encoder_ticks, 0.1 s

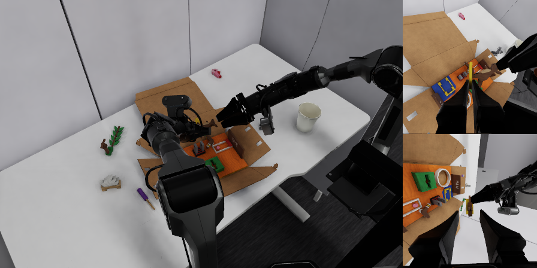R joints 20 99 -51 -79 -46 -48, 334 -22 182, 32 86 -39, -1 41 91, 43. L joints -18 102 -70 -49 44 58, 367 62 160, 24 -63 -74, -75 -60 27, 5. Camera -128 424 879, 51 -40 -76, -62 -79 0
2276,3171,1469,1148,1522,1500,43,1841,3204,1256,1495,2553,2703,5

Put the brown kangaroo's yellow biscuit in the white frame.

2307,3205,1436,1169,1542,1488,43,1841,3204,1256,1495,2553,2703,0
